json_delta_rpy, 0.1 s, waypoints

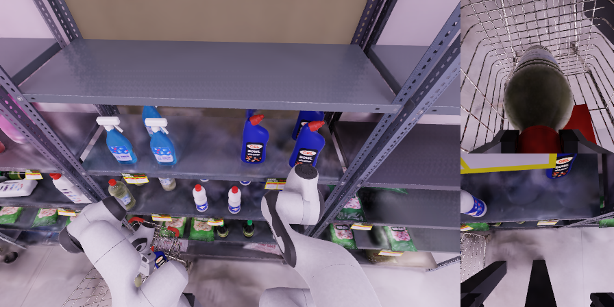R 334 -227 318, 4 0 -100, -2 -100 0, 78. L 174 526 -198, -69 27 -67, -39 -92 3, 30. Camera -82 -20 1149, 64 4 -76, 5 -100 0

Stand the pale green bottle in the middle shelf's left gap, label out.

{"left": {"position": {"x": -9.5, "y": -10.5, "z": 80.0}, "rotation": {"roll": 4.1, "pitch": 6.7, "yaw": 4.8}, "grip": 0.00}}
